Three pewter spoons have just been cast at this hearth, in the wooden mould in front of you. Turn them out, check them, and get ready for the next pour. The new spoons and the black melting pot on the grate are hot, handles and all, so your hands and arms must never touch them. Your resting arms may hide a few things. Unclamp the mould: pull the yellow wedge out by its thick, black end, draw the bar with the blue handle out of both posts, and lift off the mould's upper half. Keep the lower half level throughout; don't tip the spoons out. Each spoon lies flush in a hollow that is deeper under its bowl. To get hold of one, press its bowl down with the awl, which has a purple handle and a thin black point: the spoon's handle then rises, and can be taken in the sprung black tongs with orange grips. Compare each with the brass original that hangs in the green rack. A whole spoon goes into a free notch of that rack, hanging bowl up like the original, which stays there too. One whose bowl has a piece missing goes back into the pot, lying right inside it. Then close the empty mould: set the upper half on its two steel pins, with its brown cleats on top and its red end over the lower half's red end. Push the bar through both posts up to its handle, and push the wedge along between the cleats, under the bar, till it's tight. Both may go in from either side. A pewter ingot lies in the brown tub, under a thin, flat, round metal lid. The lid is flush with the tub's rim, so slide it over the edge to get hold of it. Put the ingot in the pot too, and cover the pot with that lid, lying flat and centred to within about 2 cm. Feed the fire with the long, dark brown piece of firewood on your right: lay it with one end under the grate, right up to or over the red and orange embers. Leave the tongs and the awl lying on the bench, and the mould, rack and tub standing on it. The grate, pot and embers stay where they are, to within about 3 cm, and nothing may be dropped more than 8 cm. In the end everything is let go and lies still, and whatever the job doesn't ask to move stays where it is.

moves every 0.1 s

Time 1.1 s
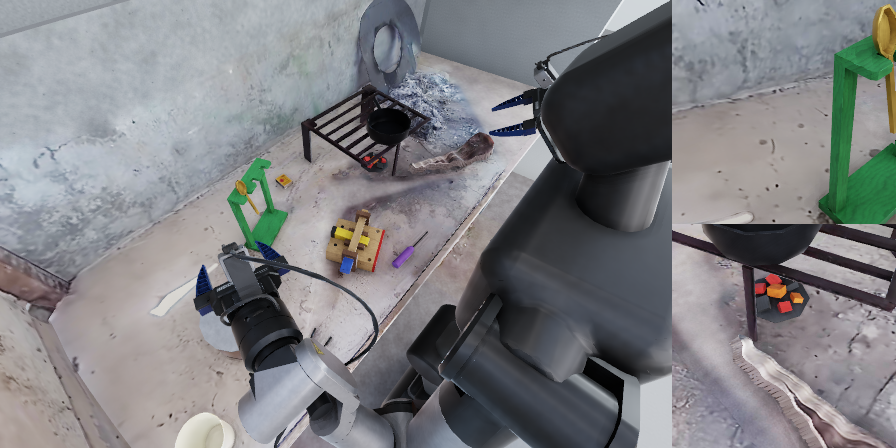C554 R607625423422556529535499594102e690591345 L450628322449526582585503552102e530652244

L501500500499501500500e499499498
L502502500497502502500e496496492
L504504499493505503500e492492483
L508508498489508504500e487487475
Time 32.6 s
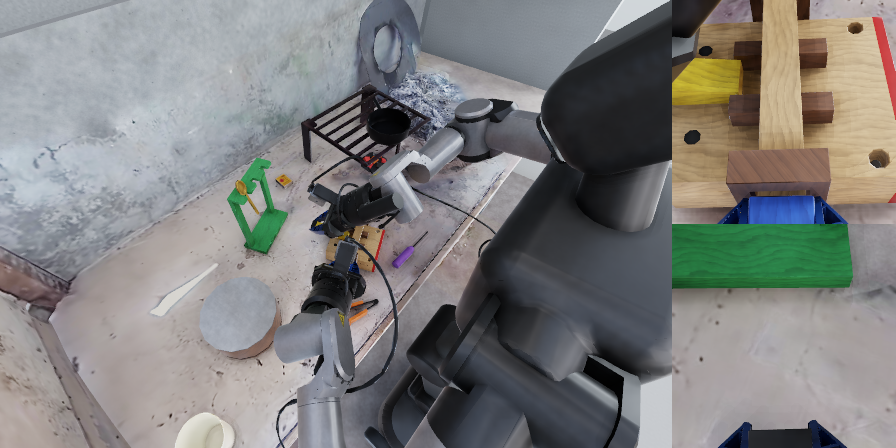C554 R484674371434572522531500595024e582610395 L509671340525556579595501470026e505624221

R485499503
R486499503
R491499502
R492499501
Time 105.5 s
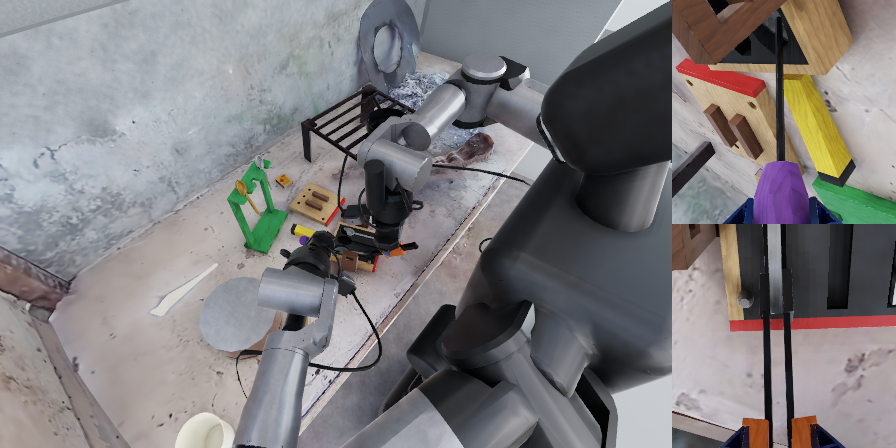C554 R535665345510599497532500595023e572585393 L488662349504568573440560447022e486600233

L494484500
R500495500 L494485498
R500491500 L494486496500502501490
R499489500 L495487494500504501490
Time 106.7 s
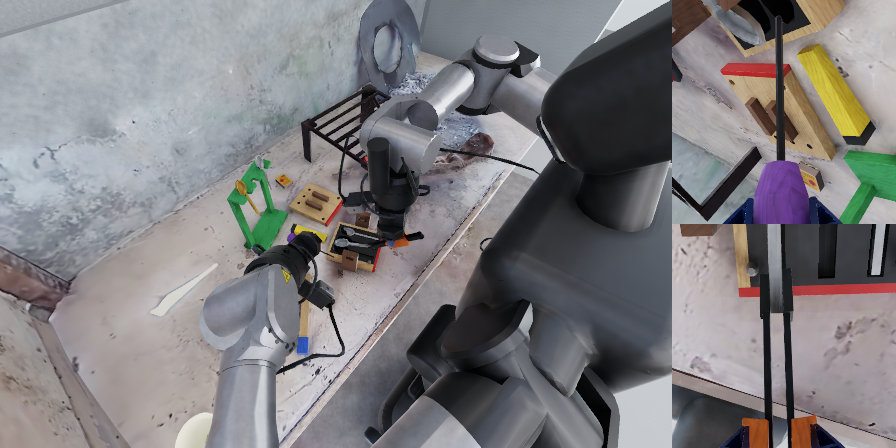C554 R536653345511599497532500595023e572576393 L484648340519567571429560462022e488588227

R500486500 L495490490500506500490
R500491501 L497493495500503500490
R499496501e501492500 L498497499
Re501494500
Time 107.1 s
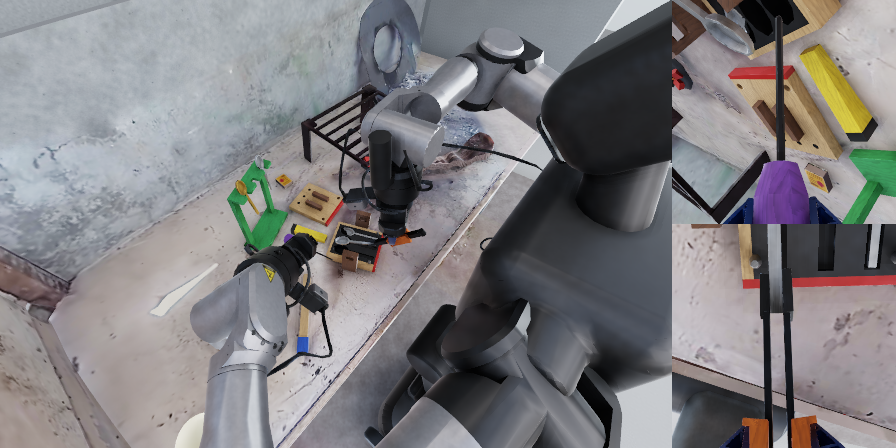C554 R536650345510599497532500595023e572574393 L483646338522568570428560465022e488587227

hold
hold
hold
R493501503502500505490 L496499498500498500490
R488501505503500508490 L491498495500496500490
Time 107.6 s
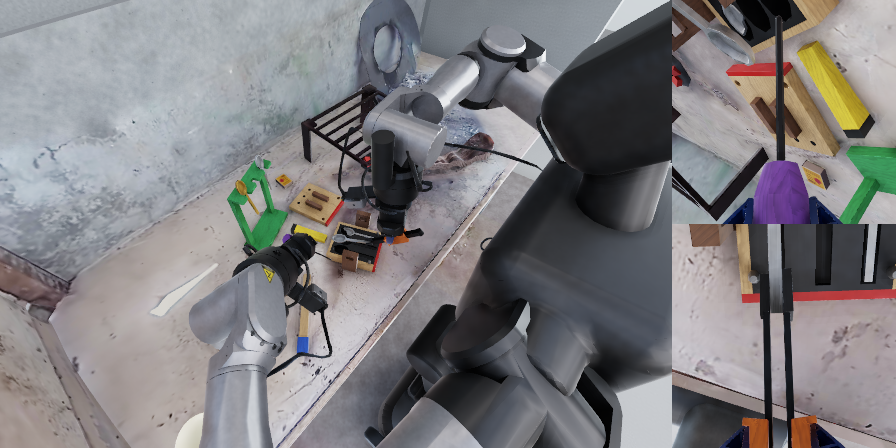C554 R535650345507600498532499595023e573573393 L482646338521567571428560464022e488587227

R493500503502500505490 L493499496
R492501503502500506490 L494500496500498500490
R488502504502500508490 L491500495500497500490
R493501503501500505490 L493500496
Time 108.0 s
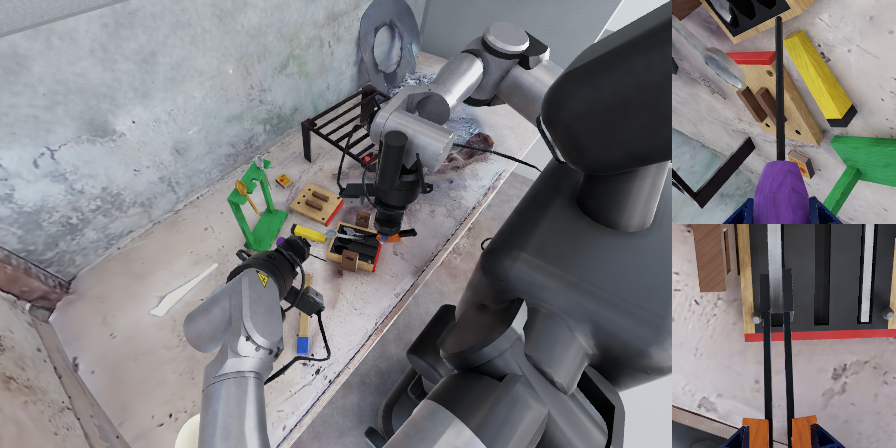C554 R530650347497600501532500595023e574572394 L479646336518567571430560461022e489585225

R493501503502500505490 L493499497500497500490
R488501504503500508490 L490499496500496500490
R493501503502500506490 L493500496
R493501503502500506490 L493500496500497500490
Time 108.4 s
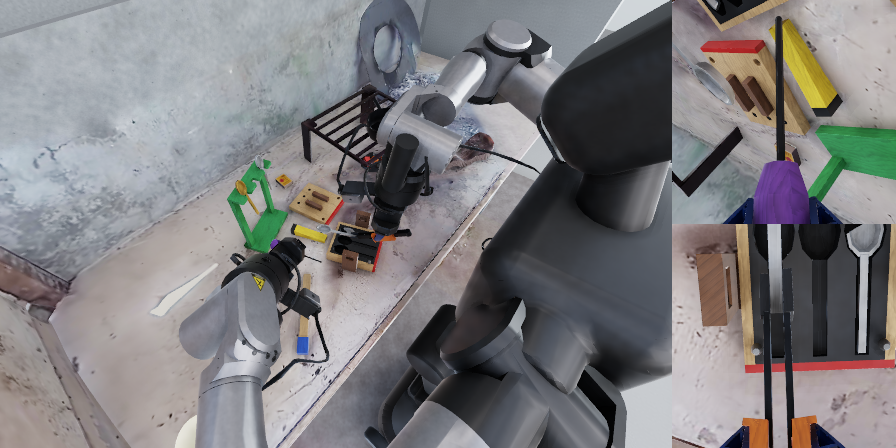C554 R527651348489599504532500595023e575571395 L476645335516568572432560458022e490583224

R488501504503500508490 L491499495500496500490
R493501503502500505490 L493499496
R493501503502500505490 L497500498
R488501504502500508490
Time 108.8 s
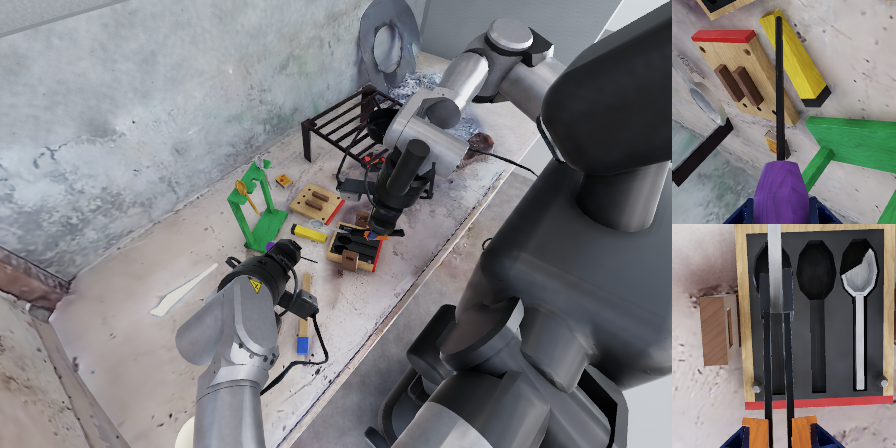C554 R522651350478597508533500595023e576571395 L474645333513568572433560456022e491582224

R493501502501500505490
R494502503502500505490
R489502505503500508490
R494502502502499505490
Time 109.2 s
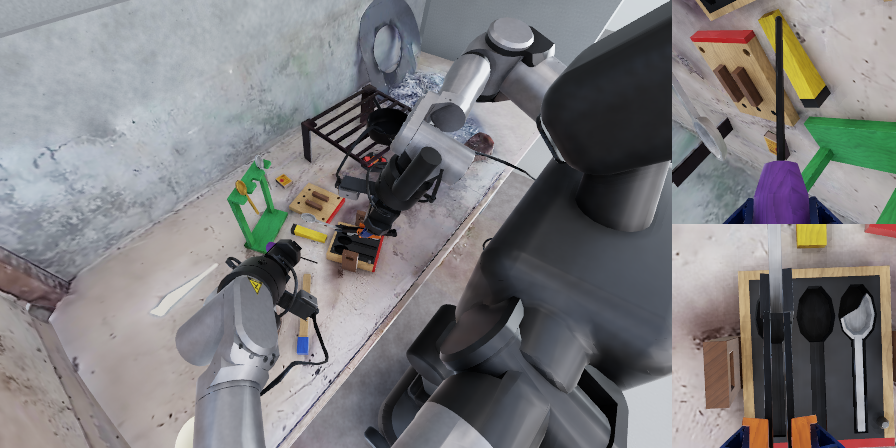C554 R518651351470595511533500595023e576571396 L474645333513568572433560456022e491581224

R493502502502500505490
R488501504502500508490
R494502502501499505490
R494502503502500505490
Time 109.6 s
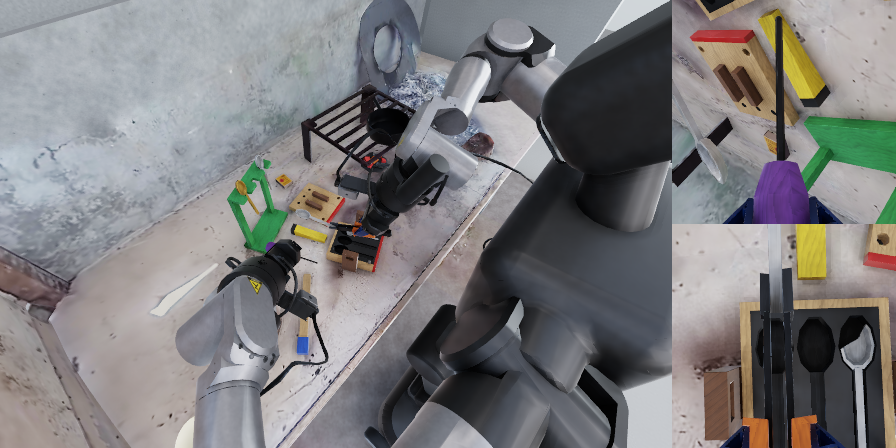C554 R514652353461591514533500595023e577572396 L473645333513568572433560456022e491581224

R489502504503501508490
R494503501501500504490
R495503500501499504490
R489502503502500508490
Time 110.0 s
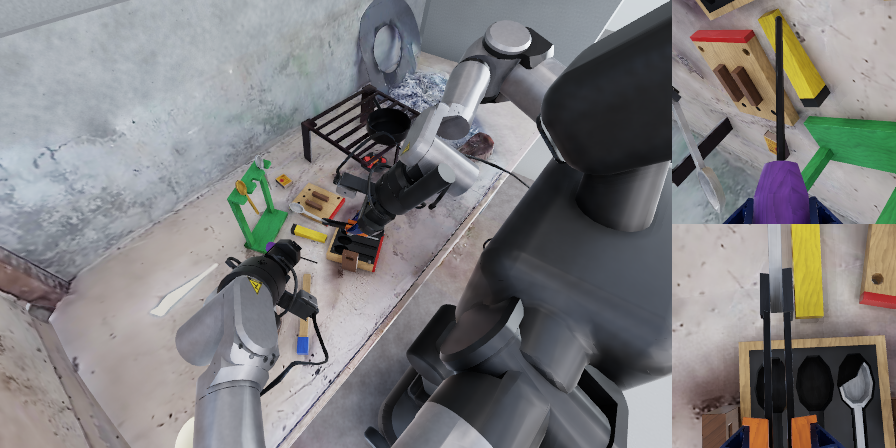C554 R510652355452586517533500594023e577573396 L473645333513568572433560456022e491581224

R494503501502499505490
R494503501502499504490
R489502502503500508490
R494503501501500505490
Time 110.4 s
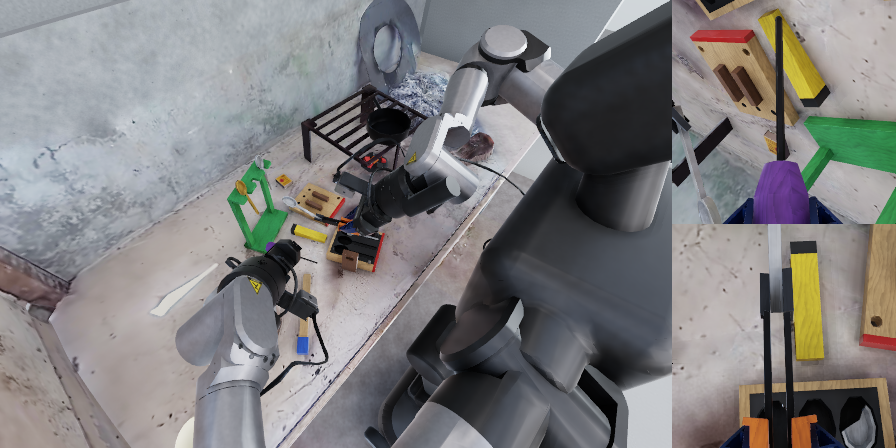C554 R506652356444581520533500594023e576575396 L473645333513568572433560456022e491581224

R495504501501499504490
R489502503502500508490
R495503502502500505490
R495504501502499504490e497502498
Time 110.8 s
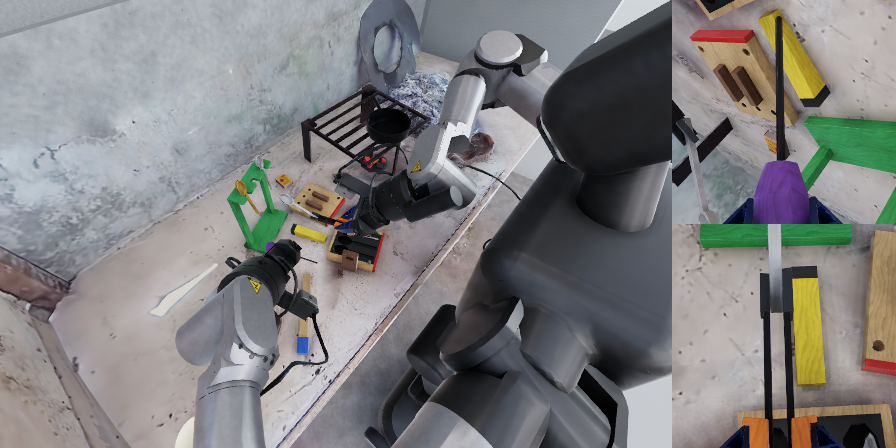C554 R502653358438575522533500594023e576577397 L473645333513568572433560456022e491581224

R489502503503500507490
R494502501502500505490
R494503501502500505490
R489502503502500508490
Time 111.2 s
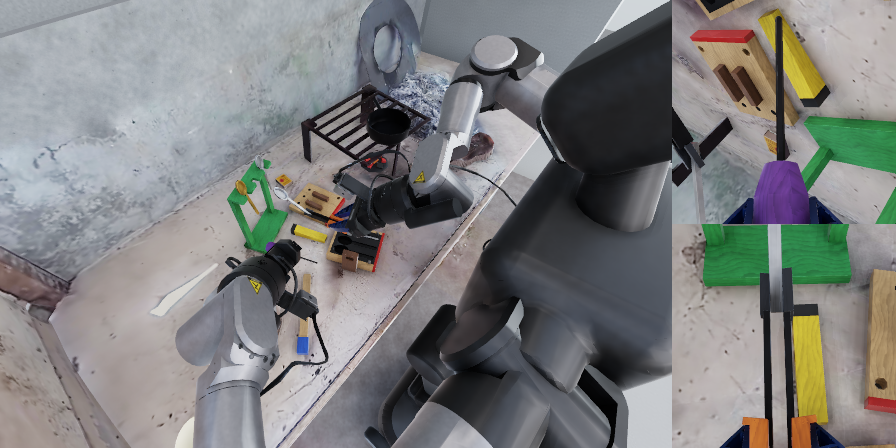C554 R499652359431569524533500594023e575578396 L473645333513568572433560456022e491581224

R494504501501500504490
R494504502502500504490
R489502503503500508490
R494504503502500504490
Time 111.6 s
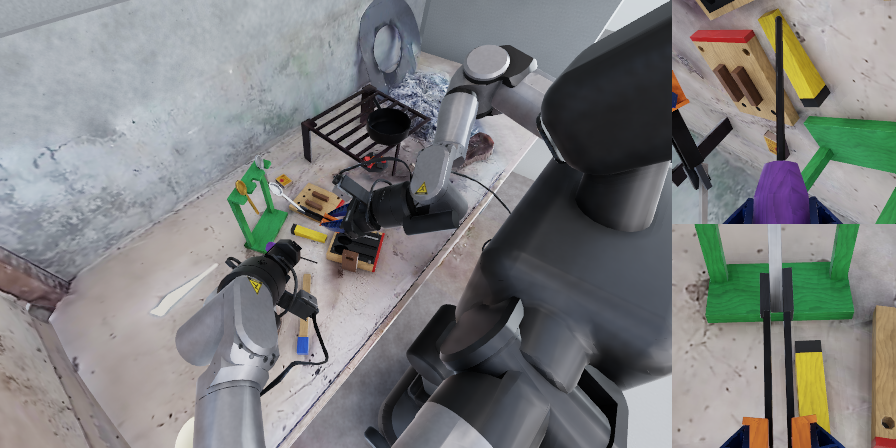C554 R494653360425560526533500594023e574582395 L473645333513568572433560456022e491581224

R494504503502500504490
R488501503502500508490
R494504502501500505490
R494504502502500505490
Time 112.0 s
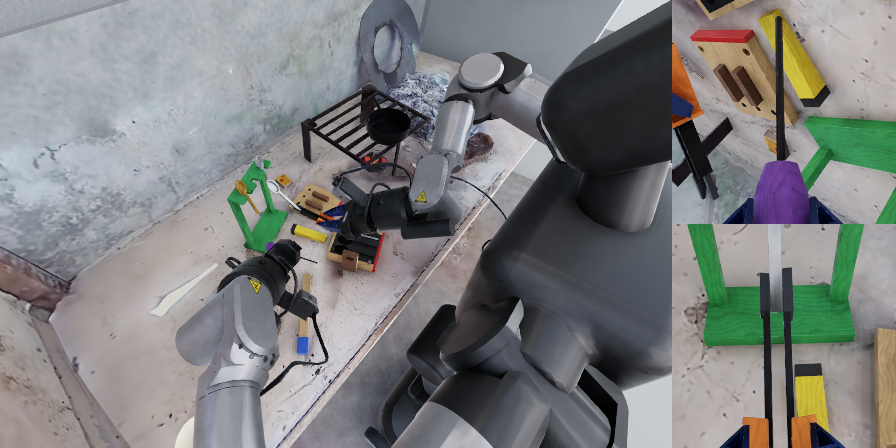C554 R491653361420554528533500594023e574585395 L473645333513568572433560456022e491581224

R489502503503500508490
R494505502501500504490
R494504503501500504490
R489501503502500507490
